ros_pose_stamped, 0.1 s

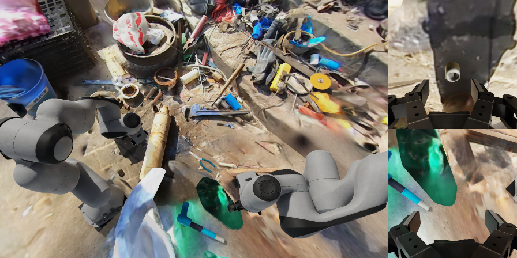R -83 -162 307, 2 -1 -100, 27 -96 1, 85. L 341 392 92, 28 28 -92, -69 72 1, 56. Camera -229 26 1253, 45 1 -89, 0 -100 -1
right_pose: {position: {x: -0.0832, y: -0.1616, z: 0.3072}, orientation: {x: 0.991, y: 0.135, z: 0.009, w: 0.005}}
right_gripper: {position: 0.0850}
left_pose: {position: {x: 0.3412, y: 0.3920, z: 0.0924}, orientation: {x: -0.363, y: 0.910, z: 0.081, w: 0.184}}
left_gripper: {position: 0.0556}

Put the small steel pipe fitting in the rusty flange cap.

right_pose: {position: {x: -0.0832, y: -0.1616, z: 0.3071}, orientation: {x: 0.991, y: 0.135, z: 0.009, w: 0.005}}
left_pose: {position: {x: 0.3400, y: 0.3959, z: 0.0897}, orientation: {x: -0.363, y: 0.909, z: 0.081, w: 0.186}}
left_gripper: {position: 0.0558}
